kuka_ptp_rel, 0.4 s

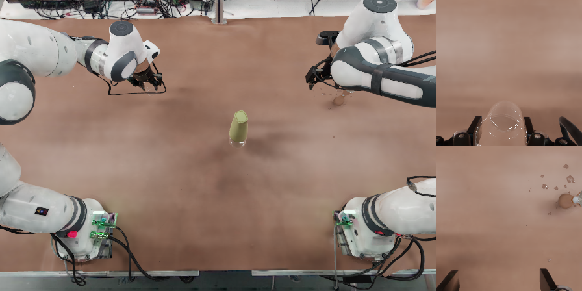R joints 17 -16 5 -141 0 127 23, 415 -353 262, 2 -2 -100, 1 -100 2, 83. L joints -14 20 -10 -125 9 148 -32, 528 308 86, 5 1 -100, 3 -100 -1, 47. Camera -87 14 1043, 34 0 -94, 0 -100 0

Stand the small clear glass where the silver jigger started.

R: PTP_REL {A1 1.67, A2 -0.13, A3 2.17, A4 1.75, A5 0.64, A6 -2.12, A7 3.33}
R: GRIP(82.6)
L: PTP_REL {A1 4.13, A2 -1.09, A3 0.65, A4 -1.60, A5 -1.67, A6 0.61, A7 6.00}
L: GRIP(6.3)
